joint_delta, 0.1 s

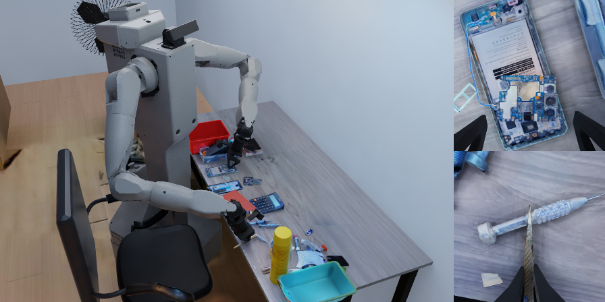R joints -26 -36 38 80 12 -41 61, 616 -202 17, 15 32 -94, 91 -41 0, 8. L joints 36 65 -80 -121 -19 -3 67, 263 178 43, -30 -23 -93, -57 82 -2, 77. Camera 1248 -1262 1309, -47 68 -56, 82 57 0

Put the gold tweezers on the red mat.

R495492500518504491516492 L500500499500498491499499
